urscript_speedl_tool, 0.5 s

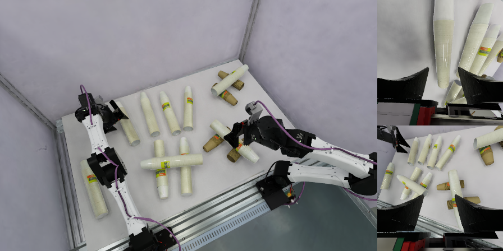R 179 780 433, -63 45 64, 77 28 57, 85. L -345 931 576, 20 82 54, 76 -48 44, 82. Camera 1002, 0 86 51, 100 0 0

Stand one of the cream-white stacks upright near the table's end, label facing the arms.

speedl(in_tool([0.000, 0.000, 0.000, 0.00, 0.00, 0.00]), a=5) # right
rq_move(0) # right
speedl(in_tool([-0.003, -0.002, 0.002, 0.00, -0.01, 0.00]), a=5) # left
rq_move(15) # left
